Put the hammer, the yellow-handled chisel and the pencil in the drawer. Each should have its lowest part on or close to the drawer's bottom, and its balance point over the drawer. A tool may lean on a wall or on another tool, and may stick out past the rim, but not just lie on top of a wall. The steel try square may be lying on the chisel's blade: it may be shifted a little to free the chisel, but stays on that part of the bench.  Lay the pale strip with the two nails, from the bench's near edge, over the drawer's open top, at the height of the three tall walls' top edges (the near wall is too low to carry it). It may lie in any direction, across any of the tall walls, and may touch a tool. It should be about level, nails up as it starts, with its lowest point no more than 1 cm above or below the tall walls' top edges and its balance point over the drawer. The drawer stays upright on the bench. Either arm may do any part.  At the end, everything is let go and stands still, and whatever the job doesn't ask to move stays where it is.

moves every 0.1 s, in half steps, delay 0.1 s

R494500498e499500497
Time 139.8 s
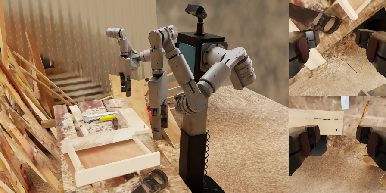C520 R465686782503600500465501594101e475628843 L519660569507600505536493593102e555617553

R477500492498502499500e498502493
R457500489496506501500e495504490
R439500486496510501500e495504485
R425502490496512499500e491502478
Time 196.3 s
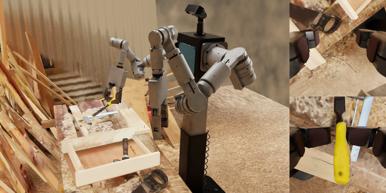C520 R438700753475595479436500577004e482644837 L519660569507600505536493593102e555617553

hold
R497500480498498499496e494500487
R489500426494490500496e485502458
R484500358487482500496e477506422
R486500299482476498496e473506388
R493494255478470501496e473500363
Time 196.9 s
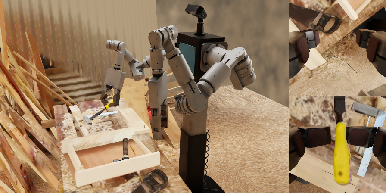C520 R435700730478593470429506570004e479645825 L519660569507600505536493593102e555617553

R507490228480466503496e480490344
R527486220483464507496e491480331
R546482227485464512496e506472332
R560480245486466514496e519464343
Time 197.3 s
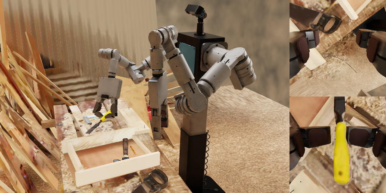C520 R436697673484586452413511548004e476642793 L519660569507600505536493593102e555617553

R565480279490468516496e527460361
R564484323494474517496e532462384
R555486371495480513496e529470415
R535492426497488508496e520480450
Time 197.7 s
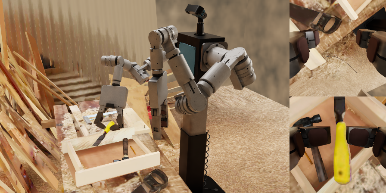C520 R449694629486581443404502527004e481635767 L519660569507600505536493593102e555617553

R514496473e507492481
R504500495
hold
hold
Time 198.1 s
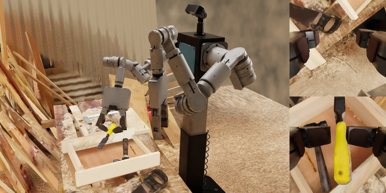C520 R452693623486580441403500524004e483633761 L519660569507600505536493593102e555617553

hold
R505532498504498499496e502498494
R510600495510498497496e508494484
R502644501514500497496e515494478
R490618511513502498496e515494478
R494550506506502500496e506496489
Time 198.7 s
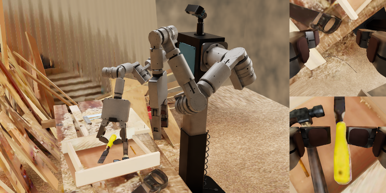C520 R451715623487584448403500524004e485632759 L519660569507600505536493593102e555617553

R500508500
hold
hold
hold
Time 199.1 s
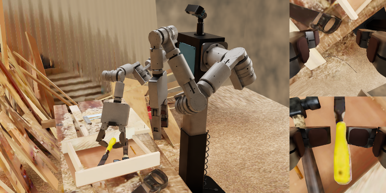C520 R451718623487585449403499525004e485632758 L519660569507600505536493593102e555617553

R500498500500500500514
R500492500500500500507
R500490500500500500521
R500500500500500500511
R500500500500500500500
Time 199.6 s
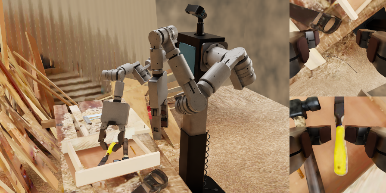C520 R450717623487585449403500525024e485631758 L519660569507600505536493593102e555617553

R493506508
R497502503
hold
R500494500500500500517
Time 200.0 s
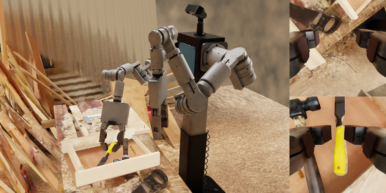C520 R450717623487585449403500525026e485631758 L519660569507600505536493593102e555617553

R500490500500500500516
R501480496500500500511
R503476497500500500510
R504474495500500500510
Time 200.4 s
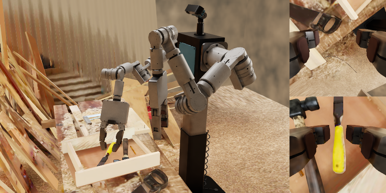C520 R450715624486586450403499525048e484630757 L519660569507600505536493593102e555617553

R504474495500500500512
R504472495500500500510
R501474496500500500508
R501474498500500500507
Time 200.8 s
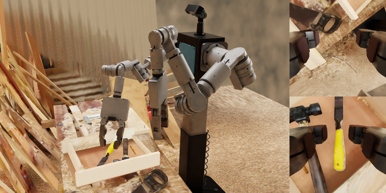C520 R450710624486586450403499525064e483627757 L519660569507600505536493593102e555617553

R502472501500500500508
R501472503497500501506
R498474506497500501505
R495474507500498500506
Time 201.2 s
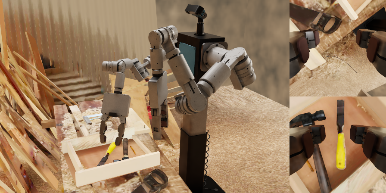C520 R452704623486585449403499525074e482625757 L519660569507600505536493593102e555617553

R498474506500498500505
R499474504500500500505
R498474506500500500505
R498472506500500500506
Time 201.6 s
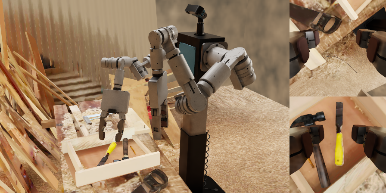C520 R451699625487585450403499524082e480623758 L519660569507600505536493593102e555617553

R496474505500500500505
R496474505498500499506e500500500
R498474506e500502500
R503474503500500500506
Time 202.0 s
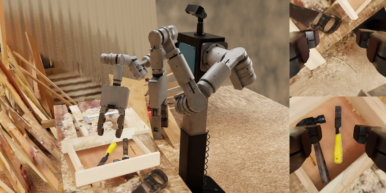C520 R450693626487585449403500525092e479622758 L519660569507600505536493593102e555617553

R501474504
R498474506500500500505
R499474504
R500484500
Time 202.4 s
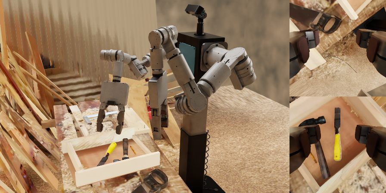C520 R450688628487585450403500525099e479621758 L519660569507600505536493593102e555617553

R503494497
hold
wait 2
R499502508501502498500e497506508
R492510533502508494500e491510520
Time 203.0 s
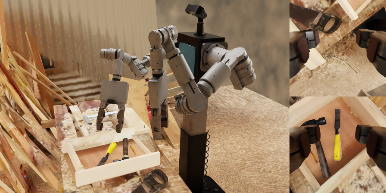C520 R450686628487585449403500525099e479622758 L519660569507600505536493593102e555617553

R486518563504518489500e480512537
R482528596508526484500e475514552
R481534623511532481500e472518564
R483540647515536478500e470520576
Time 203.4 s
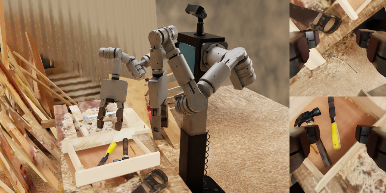C520 R448690644489589455409509540101e476624766 L519660569507600505536493593102e555617553

R489546666516540478500e470520587
R496548681520544480500e474520595
R504548695522544480500e480518597
R512544696523544483500e485516599
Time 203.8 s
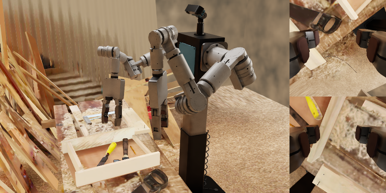C520 R448700681492595471429515569101e470628785 L519660569507600505536493593102e555617553

R520540692525542484500e491512595
R526534682524540487500e496510588
R527526665522536491500e500508581
R527520637519526494500e502504565
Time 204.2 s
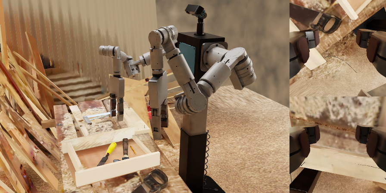C520 R453707721497599490456508590101e468631804 L519660569507600505536493593102e555617553

R519512600514520497500e502502548
R510506559510512497500e501500526
R503502522e501500509
hold
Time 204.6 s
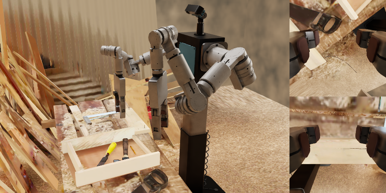C520 R457710739500600500468500595101e469632813 L519660569507600505536493593102e555617553

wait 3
R502512501
R502524501
R502518501
R502516501e515532493
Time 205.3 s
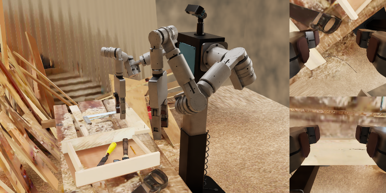C520 R457713739500600500468500595101e470633813 L519660569507600505536493593102e555617553

R502524501e520538492
R508516496
R503516499
R500524500
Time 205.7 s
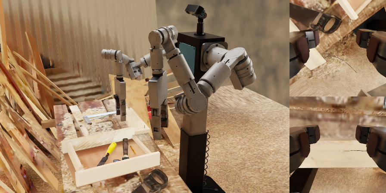C520 R457716740500600500468500595101e472638813 L519660569507600505536493593102e555617553

R509522505e516528502
R517514506e519530500
R519508505498502499500
R516502508500506500500
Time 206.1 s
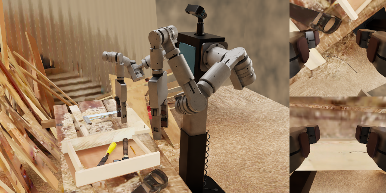C520 R459720741500600500468500595101e475642813 L519660569507600505536493593102e555617553

R516500510500508500500
R516500510500508500500
R514500514500510500500
R515500512500510500500e515518505
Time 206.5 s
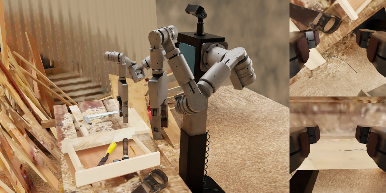C520 R463720743500600500474500597101e476644814 L519660569507600505536493593102e555617553

R515502512500510500500e514520503
R516502508498510499500
R504490506
R494480500
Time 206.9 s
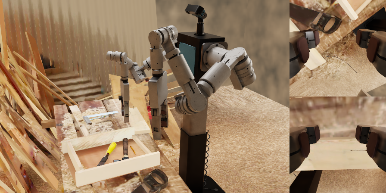C520 R465720745500600500481500598101e478647815 L519660569507600505536493593102e555617553

R488476498
R488474498
R492474497
R497474497
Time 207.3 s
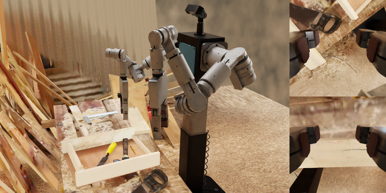C520 R463715745499600500482500598101e477645814 L519660569507600505536493593102e555617553

R499474497e497498480
R500472500e499500478
R501484496
R499496497
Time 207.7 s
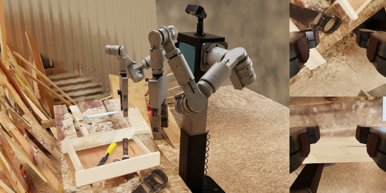C520 R463710745500600500482500598101e476644812 L519660569507600505536493593102e555617553

hold
hold
R499502496500498500500e499500502
R496508488494492500500e503502514
R491512478487488502500e507508532
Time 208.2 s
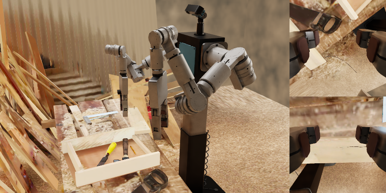C520 R463710744499600498480501598101e476644812 L519660569507600505536493593102e555617553

R490516469482484504500e513508547
R488514462476478506500e516508561
R487510459474476508500e521508571
R486504457471476511500e525506577
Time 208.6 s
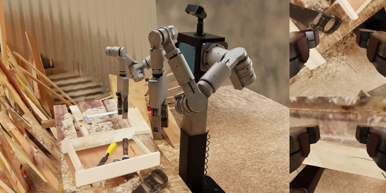C520 R460712735497598482465516592101e479645823 L519660569507600505536493593102e555617553

R486496457470474512500e529502583
R486488461471474515500e533496584
R486476463470476519500e537492586
R487468465471476521500e540488585
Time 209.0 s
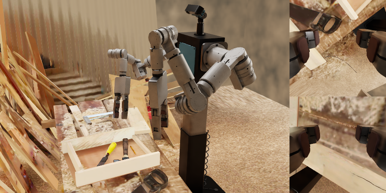C520 R457709724493590458444531577101e485645840 L519660569507600505536493593102e555617553

R489462472475478523500e538484578
R490456480477482522500e538480571
R493454485480484520500e536478564
R493458491482488519500e533480557
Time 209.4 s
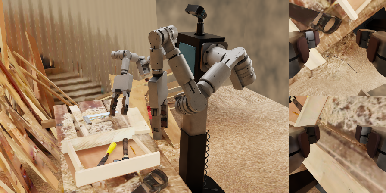C520 R455699716487578439426533559101e493642856 L519660569507600505536493593102e555617553

R494464494486492516500e529482544
R494474498491494512500e519484530
R497486501495496507500e509490516
R499496502e504496506
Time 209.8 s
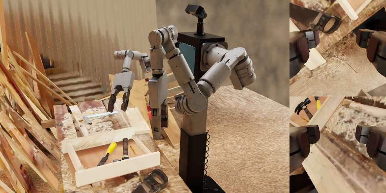C520 R453692715483570431419530551101e498639864 L519660569507600505536493593102e555617553

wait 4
R501502498e500500500
R503502491498502499500e501504498
R509504482495502496500e504506499
R514506473491502495500e509510499
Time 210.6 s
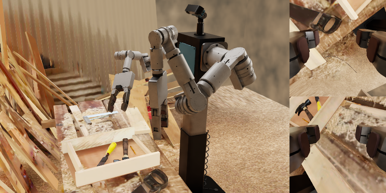C520 R454692714482569430419531550101e499639865 L519660569507600505536493593102e555617553

R517508466489502494500e513512500
R521512461486504493500e515514499
R522512457484506492500e519518500
R527514455484506490500e520520499
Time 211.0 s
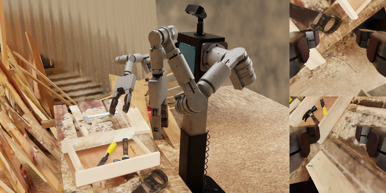C520 R457693705483562424422539549101e501641865 L519660569507600505536493593102e555617553

R531510450481506489500e522520497
R531510450479508488500e526522499
R534512453479510486500e530524500
R535508455478512485500e532524499
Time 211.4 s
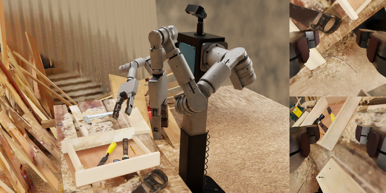C520 R463694694483551416429553546101e506646865 L519660569507600505536493593102e555617553

R534506459476514485500e538524501
R533508467474516484500e540524502
R533506474475516482500e544524501
R532508482477518481500e545524499
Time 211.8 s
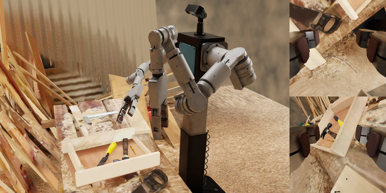C520 R469694686478536409440569541101e514651865 L519660569507600505536493593102e555617553

R531504492476522483500e549522501
R530502500476522483500e551520501
R529514513477524477500e555520501
R523502523478526484500e563520502
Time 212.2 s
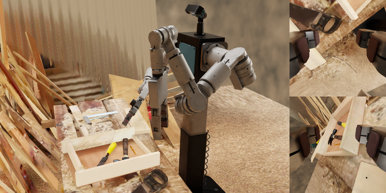C520 R475695685466522408458583536101e524655865 L519660569507600505536493593102e555617553

R524504534479528482500e561516503
R526508546479528482500e559512502
R524508556481528482500e561508503
R526510565483528483500e561506503
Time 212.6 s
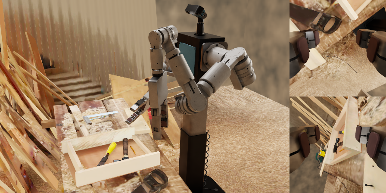C520 R478694693449512415476593528101e537658866 L519660569507600505536493593102e555617553

R527508572483530483500e559504502
R531508579486530484500e559502502
R533508586488530485500e559498502
R533508591488530487500e557496501
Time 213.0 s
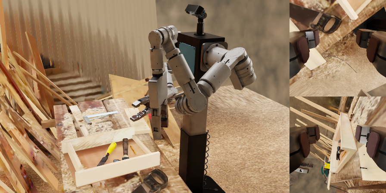C520 R483694710431509428492598520101e549659866 L519660569507600505536493593102e555617553

R535508591490530488500e555494501
R536506594491528488500e552492502
R539502593493526489500e549488505
R537500590495524490500e545488504
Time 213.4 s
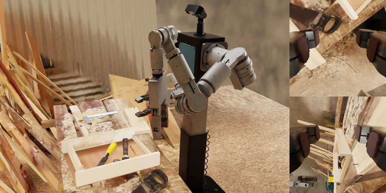C520 R489695731417510445504599512101e561657867 L519660569507600505536493593102e555617553

R537500586495524490500e542488502
R537498579496522492500e540488500
R536498571498518493500e535488502
R531498562498516493500e529488502
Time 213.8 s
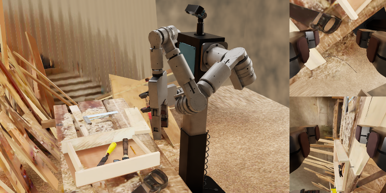C520 R496694750410514460512599508101e569655867 L519660569507600505536493593102e555617553

R525496554498514495500e523492500
R523496542499510497500e519492500
R517496530501508498500e515494499
R509498516e509498499
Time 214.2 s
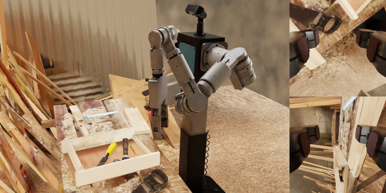C520 R501693761407516468515599506101e574653868 L519660569507600505536493593102e555617553

R503500503e502498501
hold
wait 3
R501538496499500497500e493510491
R499616491501498492500e478534473
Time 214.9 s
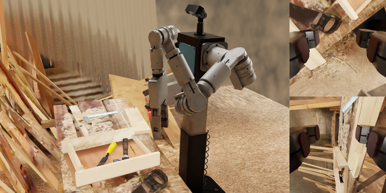C520 R502695762406517469516599505101e574653867 L519660569507600505536493593102e555617553

R488662493504500489500e464548459
R479624499505502493500e468540465
R488548498e484518486
R497506497
